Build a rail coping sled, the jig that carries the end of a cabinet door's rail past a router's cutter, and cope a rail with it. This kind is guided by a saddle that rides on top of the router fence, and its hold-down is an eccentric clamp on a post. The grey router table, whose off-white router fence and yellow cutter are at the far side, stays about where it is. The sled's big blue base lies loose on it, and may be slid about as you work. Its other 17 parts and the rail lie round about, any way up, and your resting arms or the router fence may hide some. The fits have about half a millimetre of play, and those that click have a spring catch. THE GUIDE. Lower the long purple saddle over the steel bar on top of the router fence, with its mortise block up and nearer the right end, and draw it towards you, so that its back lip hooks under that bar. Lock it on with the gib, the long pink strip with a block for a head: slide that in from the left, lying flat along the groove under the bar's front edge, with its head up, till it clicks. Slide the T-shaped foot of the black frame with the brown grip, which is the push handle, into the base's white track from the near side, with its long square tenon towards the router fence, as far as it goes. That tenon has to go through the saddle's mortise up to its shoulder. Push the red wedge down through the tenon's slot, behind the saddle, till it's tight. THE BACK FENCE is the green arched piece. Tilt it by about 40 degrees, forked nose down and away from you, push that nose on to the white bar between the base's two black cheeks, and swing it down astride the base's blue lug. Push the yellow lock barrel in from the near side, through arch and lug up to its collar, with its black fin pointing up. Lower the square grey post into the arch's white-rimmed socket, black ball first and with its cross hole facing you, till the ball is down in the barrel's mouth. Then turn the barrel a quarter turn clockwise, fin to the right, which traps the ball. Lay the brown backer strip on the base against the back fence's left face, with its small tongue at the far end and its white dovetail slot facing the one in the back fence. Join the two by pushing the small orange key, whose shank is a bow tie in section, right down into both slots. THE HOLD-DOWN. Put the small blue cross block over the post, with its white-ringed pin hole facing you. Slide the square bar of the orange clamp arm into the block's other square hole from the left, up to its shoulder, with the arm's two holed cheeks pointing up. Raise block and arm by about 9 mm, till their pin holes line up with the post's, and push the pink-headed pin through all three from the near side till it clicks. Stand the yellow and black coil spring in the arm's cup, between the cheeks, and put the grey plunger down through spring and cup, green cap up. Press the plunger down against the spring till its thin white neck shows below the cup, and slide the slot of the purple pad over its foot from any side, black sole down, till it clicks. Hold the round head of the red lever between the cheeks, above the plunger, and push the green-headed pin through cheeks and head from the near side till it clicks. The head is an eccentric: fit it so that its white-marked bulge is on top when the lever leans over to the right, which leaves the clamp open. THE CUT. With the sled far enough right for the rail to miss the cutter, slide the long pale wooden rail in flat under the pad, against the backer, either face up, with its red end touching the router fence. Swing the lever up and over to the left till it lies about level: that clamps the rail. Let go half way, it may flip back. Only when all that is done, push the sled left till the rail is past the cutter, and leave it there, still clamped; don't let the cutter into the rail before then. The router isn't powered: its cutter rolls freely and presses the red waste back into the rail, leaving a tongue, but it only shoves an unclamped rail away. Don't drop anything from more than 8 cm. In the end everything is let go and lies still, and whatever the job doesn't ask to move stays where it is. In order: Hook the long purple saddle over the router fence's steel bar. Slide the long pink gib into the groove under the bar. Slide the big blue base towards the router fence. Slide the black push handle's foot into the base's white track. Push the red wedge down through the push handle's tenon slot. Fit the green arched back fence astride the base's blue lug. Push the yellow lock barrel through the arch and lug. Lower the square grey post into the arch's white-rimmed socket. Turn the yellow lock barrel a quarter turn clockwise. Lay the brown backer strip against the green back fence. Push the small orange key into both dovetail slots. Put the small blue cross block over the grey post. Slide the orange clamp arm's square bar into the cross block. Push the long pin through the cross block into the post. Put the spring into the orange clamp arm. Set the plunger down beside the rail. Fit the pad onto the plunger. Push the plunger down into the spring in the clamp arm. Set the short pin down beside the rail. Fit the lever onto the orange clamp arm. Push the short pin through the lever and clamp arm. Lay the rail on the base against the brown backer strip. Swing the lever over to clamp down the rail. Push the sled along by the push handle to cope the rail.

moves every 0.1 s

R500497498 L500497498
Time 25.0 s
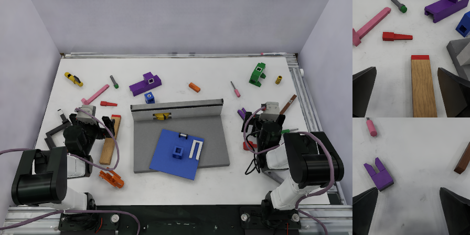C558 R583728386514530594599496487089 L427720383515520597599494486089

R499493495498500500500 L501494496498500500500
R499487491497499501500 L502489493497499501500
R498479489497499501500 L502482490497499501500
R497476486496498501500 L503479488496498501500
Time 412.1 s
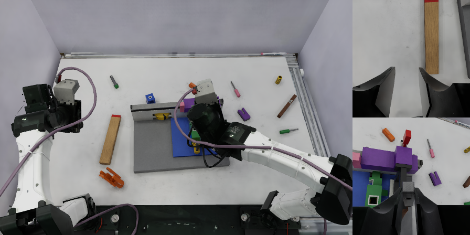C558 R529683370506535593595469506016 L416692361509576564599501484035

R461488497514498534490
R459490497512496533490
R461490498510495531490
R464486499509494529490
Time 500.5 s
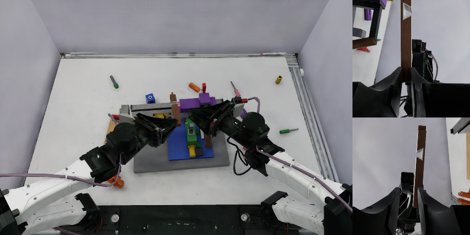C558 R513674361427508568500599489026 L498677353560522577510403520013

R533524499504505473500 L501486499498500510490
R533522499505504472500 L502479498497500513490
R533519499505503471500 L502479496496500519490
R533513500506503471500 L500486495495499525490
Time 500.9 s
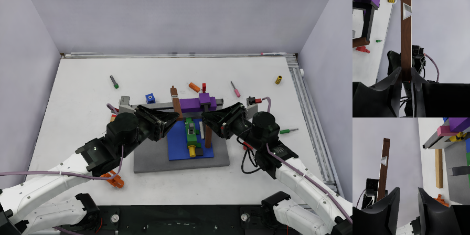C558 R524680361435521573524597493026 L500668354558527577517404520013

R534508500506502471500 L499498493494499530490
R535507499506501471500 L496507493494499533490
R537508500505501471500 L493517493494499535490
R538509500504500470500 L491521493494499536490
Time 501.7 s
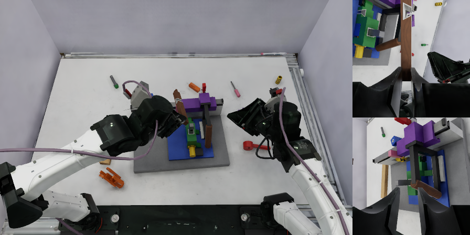C558 R548684363458543580570571499026 L504672352538558572565428525013

R540509497499494470500 L488535493499503534490
R538509497497493471500 L488536494500503533490
R538509496496491472500 L488539494501504533490
R538508497495490473500 L488540495502504532490
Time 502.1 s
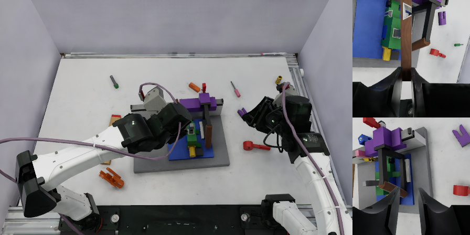C558 R561687364470555578587549499026 L504684350523569569584450522013

R537507496495490474500 L489540496503505530490
R535507496495489476500 L489540497503505529490
R531505496494488478500 L489540497503505528490
R531504497494488480500 L487544497503504527490
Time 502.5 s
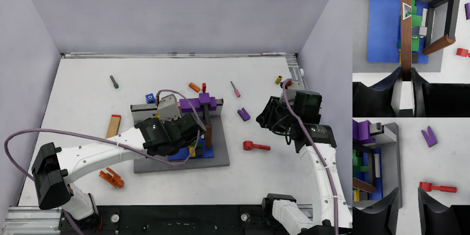C558 R573690364479564574596527503026 L505696350512572568594469515013

R528503498494488483500 L486545497503504526490
R526503497494489484500 L486544497503504524490
R522501497495489487500 L490537499504504521490
R517500498495490489500 L492531500505503517490
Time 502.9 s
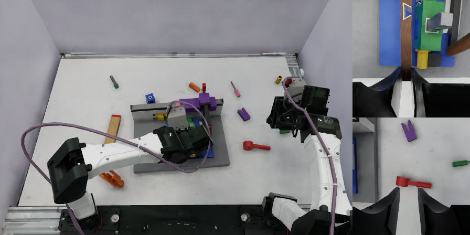C558 R581692364485571568599512510026 L504710348502574567599489510013

R513498498496492493500 L492521500505502514490
R510498499497493494500 L491517502505502511490
R509498499497494495500 L490512504504501510490
R508498499497495496500 L490512505504501509490
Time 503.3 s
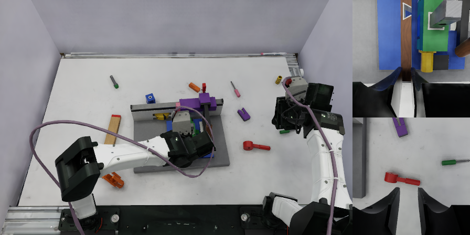C558 R585692364486574566599505515026 L505716349499573568600494507013

R507497500498496497500 L490510506504500509490
R506497499498497498500 L489508507504500508490
R505496499498497499500 L488506508503499507490
R504496500498498499500 L488504508503499506490
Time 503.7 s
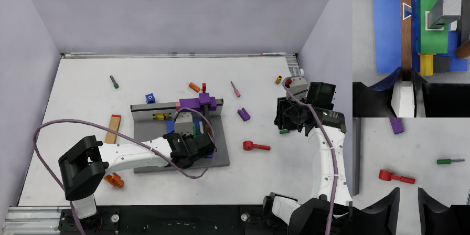C558 R587693364487576564598501518026 L506718350500573569600496505013

R505496500498498499500 L487504510503498506490
R504496500498497499500 L486505510502498507490
R504496500 L486505507502498507490
R502496500 L486504505502498507490
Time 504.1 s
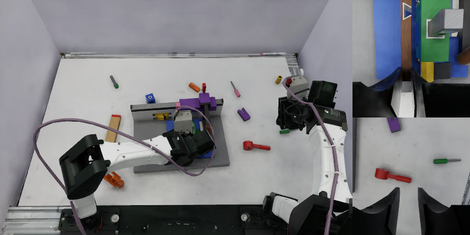C558 R589693364488577563598499519026 L505719352499572569600496505013

R500496500 L487502502502498506490
R499496500 L487502502502498506490
R499495500 L487502501502498506490
R499496500 L487502501502498506490
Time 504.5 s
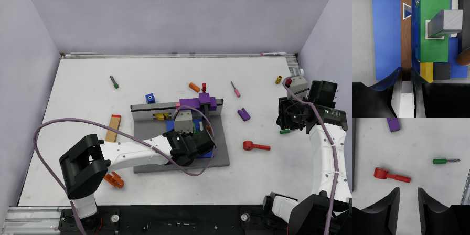C558 R589693364488577563598499520026 L506719352499572569600496505013

R499495500 L487502501502498506490
R499495500 L486502501502498506490
R499495500 L486501501502498506490
R499496500 L486501501502498506490
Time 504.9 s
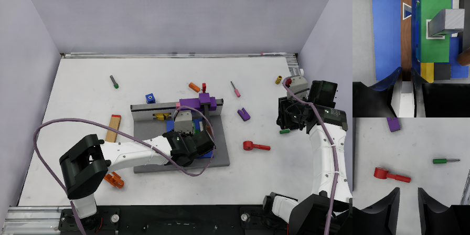C558 R589693364488577563598499520026 L505720352499572569600496505013

R499496500 L487500501502498506490
R499496500 L487500501502498506490
R498497499 L487500501502498506490
R498497500 L487500501502498506490
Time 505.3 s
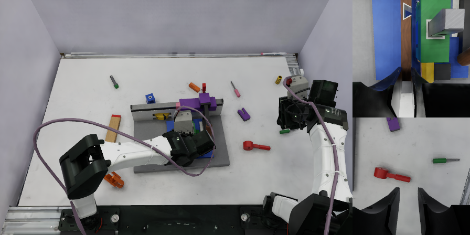C558 R589693364488577563598499520026 L505720352499572569600496505013

R498497500 L487500501502498506490
R498497500 L487500501501498506490
R498497500 L489501500501499506490
R498497500 L491501499500499505490
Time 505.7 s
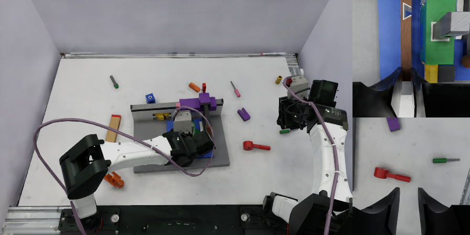C558 R589693364488577563598499520026 L504719352497571571600498506013

R498497500 L493501500500499503490
R498497500 L494501499
R498499500 L495501499
L495501499
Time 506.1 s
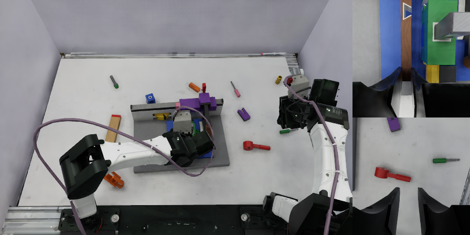C558 R589692364488577563598500520026 L503719352496571571600499506013

L495501499
L495501499
L496501499
L497501499
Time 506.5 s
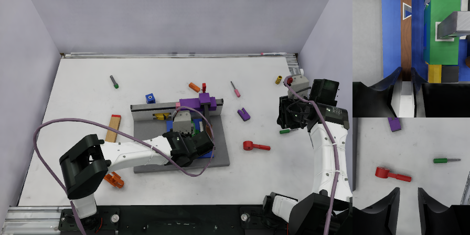C558 R589692364487577562598500520026 L503719352495571571600501506013

hold
hold
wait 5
L500502502
L500505504
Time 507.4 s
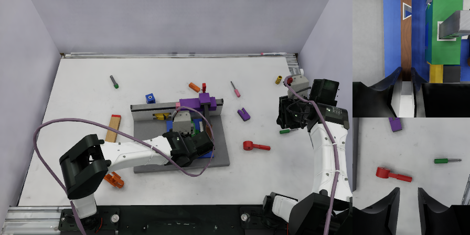C558 R589692364486577562598501520026 L502720352494571570600501507013

L500505505
L500506507
L502506509
L504506508
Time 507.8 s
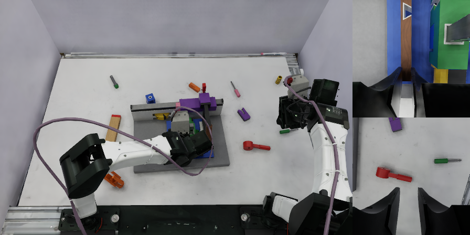C558 R589692364486577562598501520026 L501721353493571570600502508013

L505506508500502499490
L505506508
L505506508
L505506508
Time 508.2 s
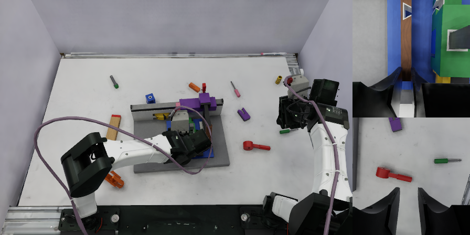C558 R589692364486577562598501520026 L500723355492571570600503508013

L506504506
L506503504
L506502502
L506501502
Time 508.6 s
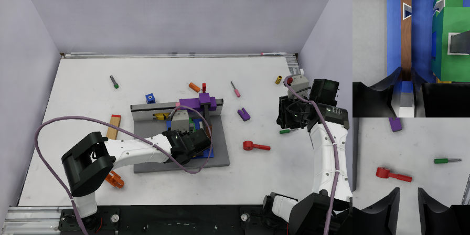C558 R589692364486577562598501520026 L500724356492571570600503508013

L506501502
L506501502
L506501502
L506501502
L506501502
L506501502
L506501501
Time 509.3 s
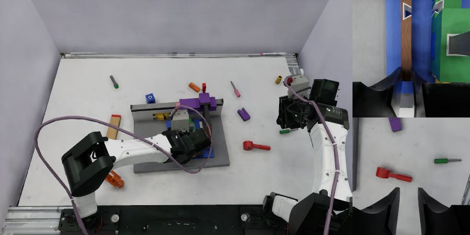C558 R589692364486577562598501520026 L500723356493570571600503507013

L505501500
L505501500
L505501500
L505501500
L505501500
L505501500
L505501500
L504501500
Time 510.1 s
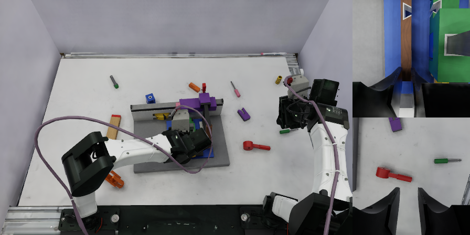C558 R589692364486577562598501520026 L501724356494571571600502507013

L503501500
hold
hold
hold
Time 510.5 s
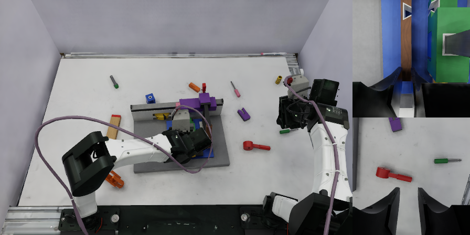C558 R589692364486577562598501520026 L501724356494571570600502506013

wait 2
L500500501
L500501502
L500502503
L500503503
L500503503
L500504502501500500490
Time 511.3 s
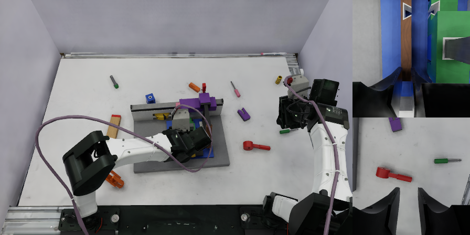C558 R589692364486577562598501520026 L502725357495571570600501506013

L500503502
L500503501
L499503501
L498502500
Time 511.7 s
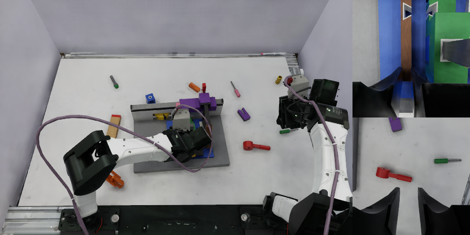C558 R589692364486577562598501520026 L502725358495571571600501506013

L498502500
L497502500
L497502500
L497502500
L497502500
L497502499
L498501499
hold
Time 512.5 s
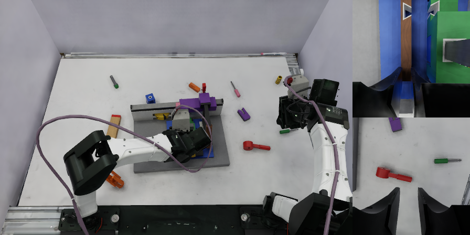C558 R589692364486577562598501520026 L502726358495571570600501506013

hold
hold
L499500500
hold
hold
L499501500
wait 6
L500500500
L500501500
L500503499
L500504499
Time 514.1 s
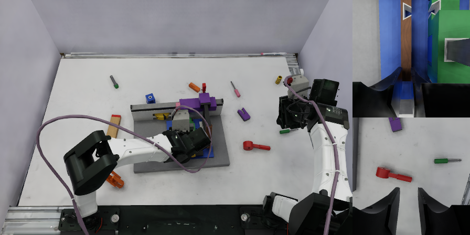C558 R589692364486577562598501520026 L502726358495571570600501506013

L500505498
L500505498
L500506497
L500507496
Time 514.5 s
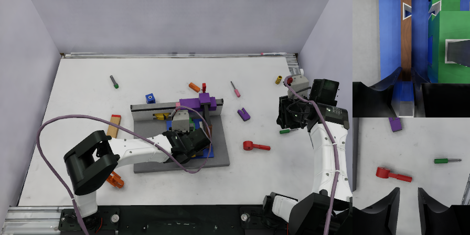C558 R589692364486577562598501520026 L502727358495570571600501506013

L500500500
L500500500500500500490
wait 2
L501497501501500499490
L502493502502500498490
L502493502502500498518
L502494502502500499518
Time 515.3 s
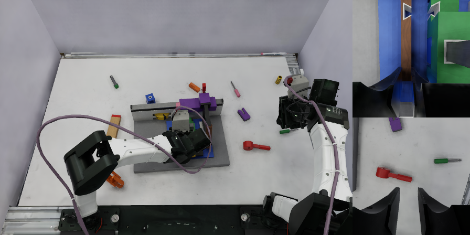C558 R589692364486577562598501520026 L502727358495570572600500507021

L501494502502500499516
L501494502
L501494501
L501494501
L501494501
L501494501
L501494501
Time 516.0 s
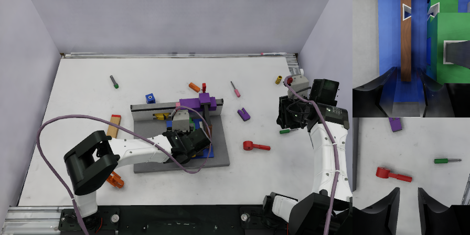C558 R589692364486577562598501520026 L502726358495569572600500507029

L501493494
L501492486500500500500
L501491480
L500491477
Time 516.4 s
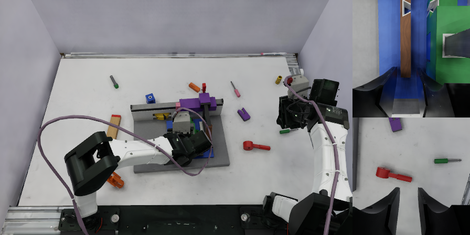C558 R589692364486577562598501520026 L502726356495569572600501506029

L498488482499500499500
L496486489498500498500
L493483498497503497500
L491482503495506497500
